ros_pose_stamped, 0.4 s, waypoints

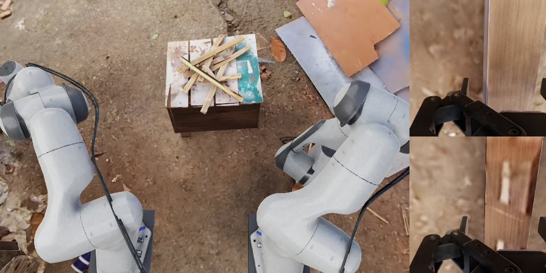R 287 -417 41, 2 -1 -100, 25 97 0, 88. L 529 701 47, 0 1 -100, 78 63 1, 88. Camera -37 -22 1402, 32 2 -95, 4 -100 -1
right_pose: {position: {x: 0.2871, y: -0.4170, z: 0.0410}, orientation: {x: 0.126, y: 0.992, z: -0.003, w: 0.010}}
right_gripper: {position: 0.0876}
left_pose: {position: {x: 0.5285, y: 0.7007, z: 0.0470}, orientation: {x: -0.431, y: -0.902, z: -0.005, w: 0.001}}
left_gripper: {position: 0.0876}

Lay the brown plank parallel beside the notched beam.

right_pose: {position: {x: 0.2870, y: -0.4171, z: 0.0409}, orientation: {x: 0.126, y: 0.992, z: -0.003, w: 0.010}}
left_pose: {position: {x: 0.5277, y: 0.7020, z: 0.0461}, orientation: {x: -0.431, y: -0.902, z: 0.000, w: 0.012}}
